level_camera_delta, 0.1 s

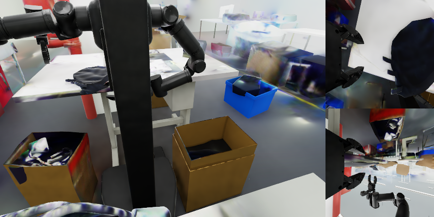R -352 460 986, -99 1 13, -1 -100 -1, 73. L -727 312 1093, -9 100 -5, 48 0 -88, 87. Camera 465, 0 52 86, 100 0 0

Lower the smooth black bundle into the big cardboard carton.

R448498512499511501499 L500500500500500500498
